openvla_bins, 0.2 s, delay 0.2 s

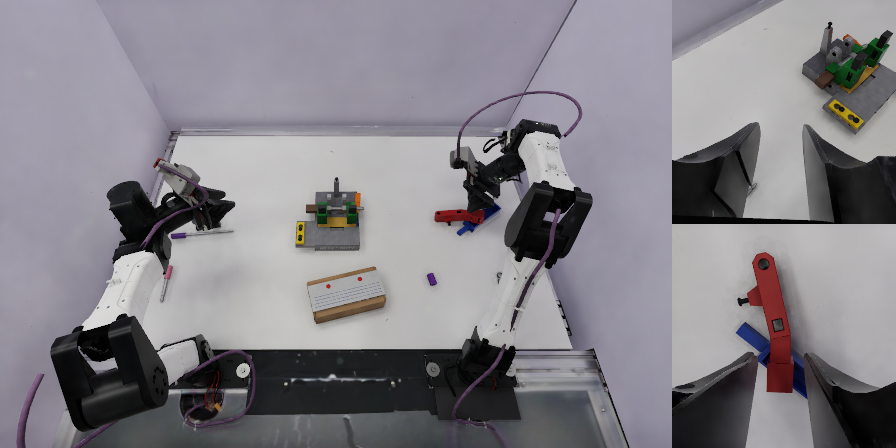R 367 -62 931, -49 41 77, 27 -77 58, 37. L -257 -59 782, 70 -52 49, 71 61 -35, 38. Camera 853, 1 -51 -86

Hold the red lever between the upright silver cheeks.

129 137 136 128 127 131 106 128 128 128 128 128 128 109
